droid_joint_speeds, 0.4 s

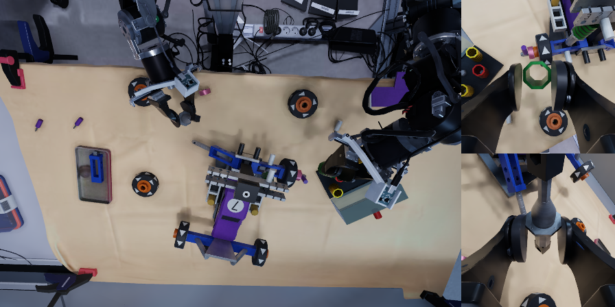R joints -34 5 -7 122 -39 14 -6, 237 -103 133, 92 26 -28, 38 -70 61, 30. L joints -7 -42 -12 122 -61 -3 75, 319 210 218, 71 -42 -57, -41 -90 15, 27. Camera 120 12 679, 34 -2 -94, -2 100 -2

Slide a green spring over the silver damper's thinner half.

[0.02, 0.12, -0.10, 0.00, 0.06, -0.11, -0.09, 1.00, 0.10, 0.06, 0.25, -0.10, -0.29, -1.38, -0.59, 1.00]
